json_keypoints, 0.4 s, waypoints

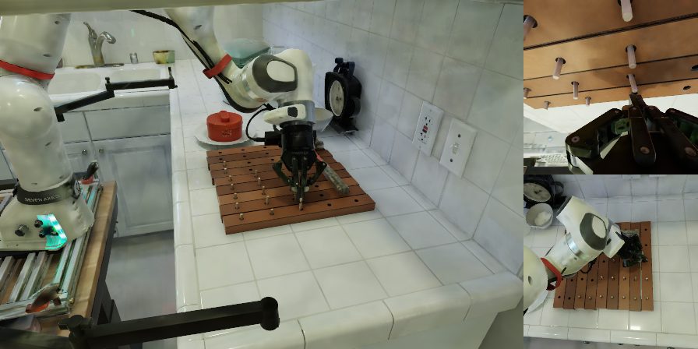R 575 -188 46, -12 -61 -79, 98 -19 0, 4. Camera 344 -796 500, 19 83 -52, 97 -23 0
{"arm": {"points": [589.1, -115.4, 140.5, 563.1, -185.9, 46.2, 586.6, -190.4, 46.2]}}

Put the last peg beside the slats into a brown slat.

{"arm": {"points": [588.6, -115.4, 135.9, 564.2, -185.4, 41.0, 584.1, -189.4, 41.0]}}
